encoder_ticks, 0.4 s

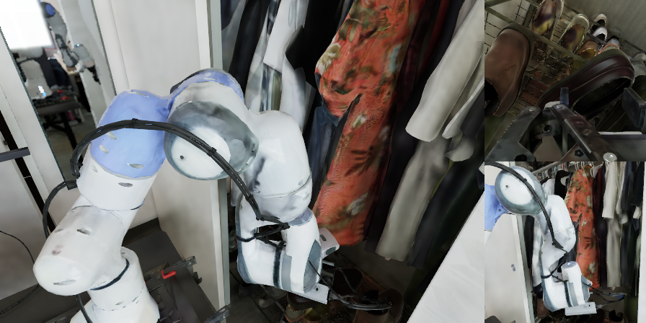R joints -37 30 3 -137 -70 187 6, 473 -178 -27, 28 -2 -96, -46 87 -15, 56. Camera 8 -481 737, 48 69 -54, 82 -57 0
1628,2393,2081,490,1250,4173,2119,56

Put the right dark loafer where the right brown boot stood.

1436,2379,2282,444,1261,4095,1828,65
